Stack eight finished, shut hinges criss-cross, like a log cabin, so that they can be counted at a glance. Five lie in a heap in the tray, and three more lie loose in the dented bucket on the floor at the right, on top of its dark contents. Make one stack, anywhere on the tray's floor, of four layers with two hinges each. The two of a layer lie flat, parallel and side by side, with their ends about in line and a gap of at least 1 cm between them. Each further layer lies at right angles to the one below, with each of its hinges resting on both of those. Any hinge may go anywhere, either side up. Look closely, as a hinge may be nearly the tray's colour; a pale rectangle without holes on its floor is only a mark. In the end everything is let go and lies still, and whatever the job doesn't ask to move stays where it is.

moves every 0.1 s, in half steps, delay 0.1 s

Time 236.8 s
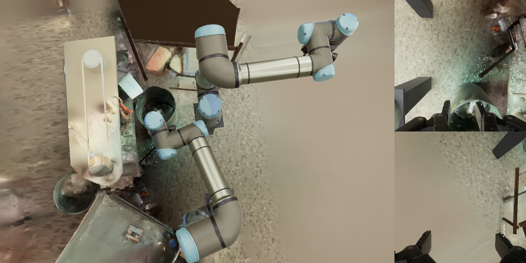C580 R638810386500600500412500547088 L459851311500600499401500487038

L502560636500524500500
L492576626500520500500
L485586619502520500500
L475602605500516500500
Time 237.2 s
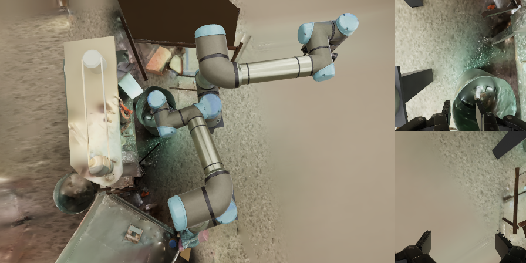C580 R638810386500600500412500547088 L458864334500600500400500500038

L470610596500514500500
L461620581500510500500
L454624570500506500500
L446630556
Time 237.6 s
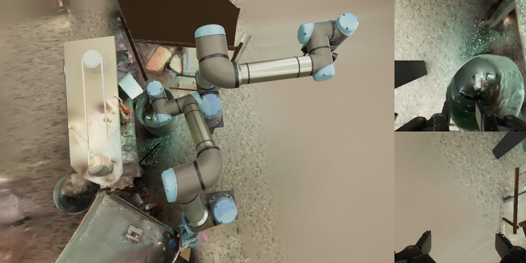C580 R638810386500600500412500547088 L452886350500600500400500507038

L445632550
L446636536502502500500
L449638530
L454642519
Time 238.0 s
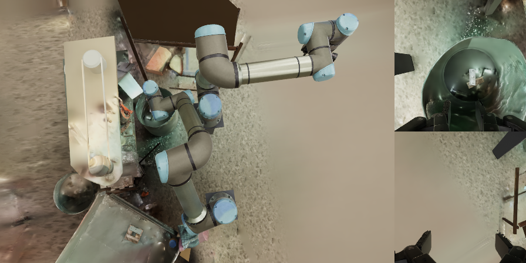C580 R638810386500600500412500547088 L442910358500600500400500508038

L459644516502500498500
L466648507504500499500
L471648503506500499500
L476648496506500499500
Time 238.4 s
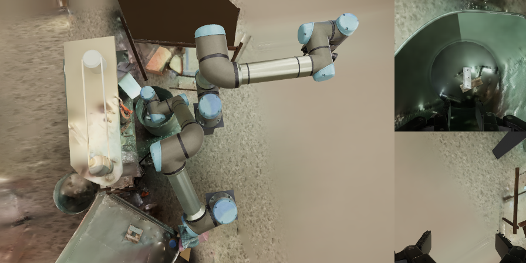C580 R638810386500600500412500547088 L436937360501600502400501508038

L479648493
L482642489505500497500
L484634489505500497500
L487598492
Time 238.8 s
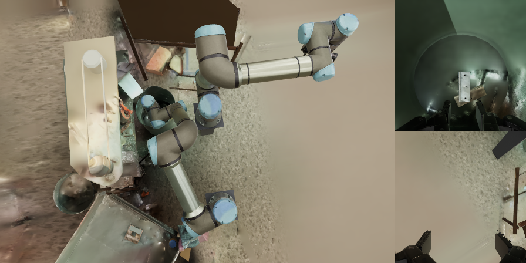C580 R638810386500600500412500547088 L432963358502600506400502508038

L491570494504500501500
L494532499
L496516499
L500500502
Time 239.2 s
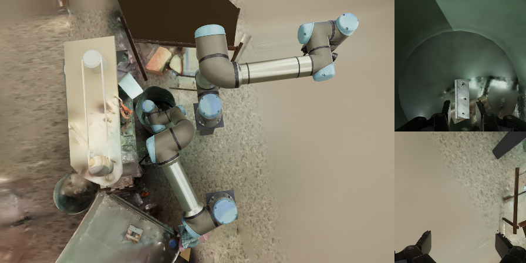C580 R638810386500600500412500547088 L431972357502600508400501508038

hold
hold
L500520500
L502540502
L501554504
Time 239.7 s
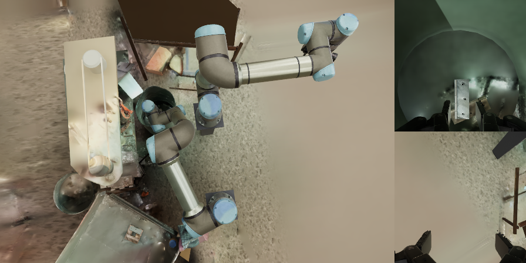C580 R638810386500600500412500547088 L431975357502600507400502508038

L503552505
L503536505
L502524502
L500508502
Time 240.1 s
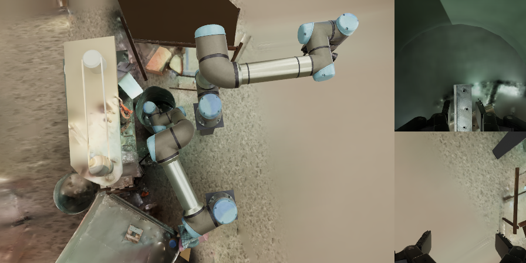C580 R638810386500600500412500547088 L432982358502600507400502508038

L500504502
hold
hold
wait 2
L502500502500500500463
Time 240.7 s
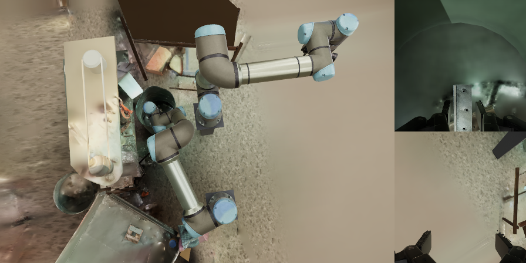C580 R638810386500600500412500547088 L431983358502600507400502508038

L502500500500500500463
L502500500500500500465
L500500500500500500475
L500500500498500500475
